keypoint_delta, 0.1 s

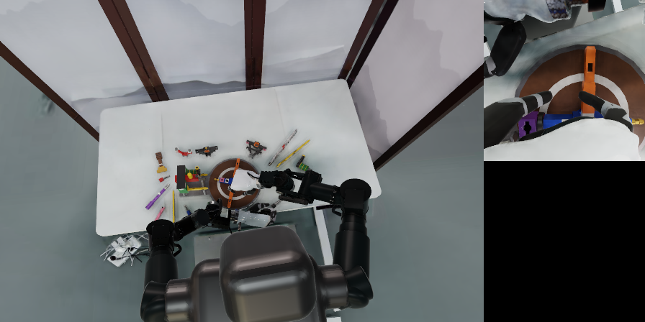R -29 1169 310, -6 97 -24, -98 -2 17, 28, tips -30 130 184, -36 174 192, -34 130 137, -57 133 135, -75 133 133. L 100 1220 260, 52 57 64, 70 15 -70, 32, tips 48 127 182, 55 174 190, 48 129 136, 70 130 131, 89 132 128. Camera 1244, -1 93 36, 100 2 0

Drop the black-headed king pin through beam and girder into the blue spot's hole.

R500500500504500499495500501t500501500i500500500 L502501502498500502505501496t500500500r500500500
